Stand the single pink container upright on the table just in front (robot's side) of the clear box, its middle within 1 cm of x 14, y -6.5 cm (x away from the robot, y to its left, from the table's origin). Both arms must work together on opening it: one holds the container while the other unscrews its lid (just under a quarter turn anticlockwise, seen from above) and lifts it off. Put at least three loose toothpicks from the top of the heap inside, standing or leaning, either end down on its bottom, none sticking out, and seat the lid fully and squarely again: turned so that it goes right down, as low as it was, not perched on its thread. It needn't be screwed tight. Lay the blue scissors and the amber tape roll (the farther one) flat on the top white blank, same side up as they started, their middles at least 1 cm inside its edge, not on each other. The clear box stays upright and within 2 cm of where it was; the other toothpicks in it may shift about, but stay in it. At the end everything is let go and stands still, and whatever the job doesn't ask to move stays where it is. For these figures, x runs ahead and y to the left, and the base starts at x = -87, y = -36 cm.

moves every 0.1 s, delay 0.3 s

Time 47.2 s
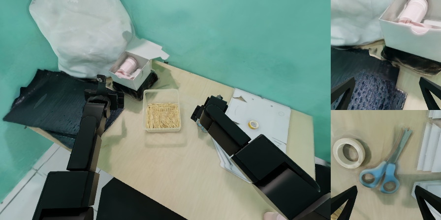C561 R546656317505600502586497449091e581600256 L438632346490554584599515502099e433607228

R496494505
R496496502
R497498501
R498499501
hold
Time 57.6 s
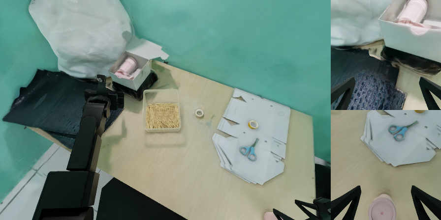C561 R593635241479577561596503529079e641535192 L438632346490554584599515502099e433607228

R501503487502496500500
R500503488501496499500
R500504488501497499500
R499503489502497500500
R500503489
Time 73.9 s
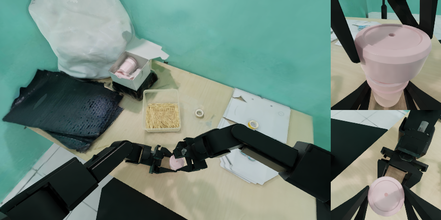C561 R508638273432571481473500596052e610586254 L513654274595526482481500402047e420600243

hold
R515499498500505500490 L500500500500500500526
R529497496500509500490 L500500500500500500526
R534500491499508499490 L500500500500499500520
R531501487498508500490
R530497490499509501490
R531499490499508499490
R532500490499508499490 L492488501
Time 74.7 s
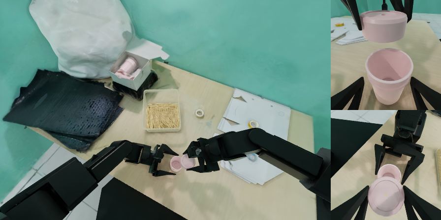C561 R519636273431571489484500599052e618581248 L512655274595526483482500402071e419599243

R530498491500509501490 L482477503
R531500489499508499490 L478478505
R517502491499504499490 L480478505500499501500
R502500495 L484474505498497502500
R496500497 L489477510497492505500
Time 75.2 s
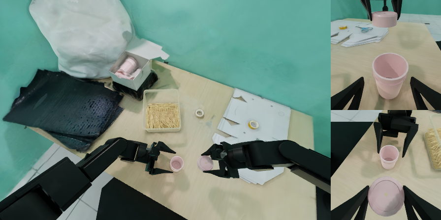C561 R535635271429571501501500600052e629572237 L508649276595526483483500402071e416598241

R497502496 L493483513494489507500
R497502496 L500486512493488507500
R498502496 L506486514493487507500
R497502497 L509484513493487506500
R497501498 L506486513493487507500
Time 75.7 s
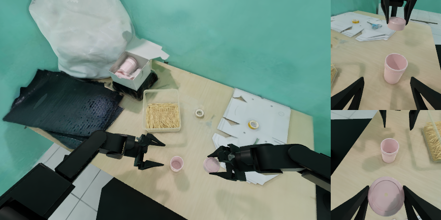C561 R538634270430571503503499600052e632569234 L499640281593537493496490401071e410596234

R498501499 L505487512493487508500
L506486512493488507500
L509485513493488506500
L508488517493488507500
L509489519493488506460
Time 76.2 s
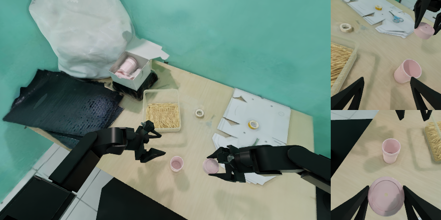C561 R538635270430571502503500600052e632570234 L498635289584553509524476406071e414599226

L508491522494487507460
L508492525493487506470
L508492529494487507490
L507493534494487508500
L508494533494488507500
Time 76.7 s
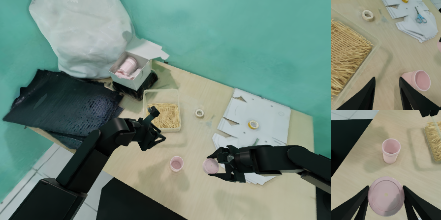C561 R537635270430571502503500600052e632570234 L498634298570569517551468420031e420602226

L507497534494487508500
L506501533493487508500
L507502531492487508500
L505503532491487509500e521497536
L507502532491488508500e518494539
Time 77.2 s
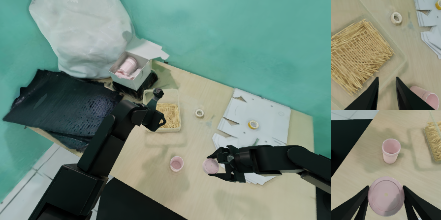C561 R537635270430571502503500600052e632570234 L498633313552582523574470440026e432605236

L506504531492489510500
L510508525491488509500
L511511521490489509500
L508515518490489509500e516487534
L506517517491488509500e513485535
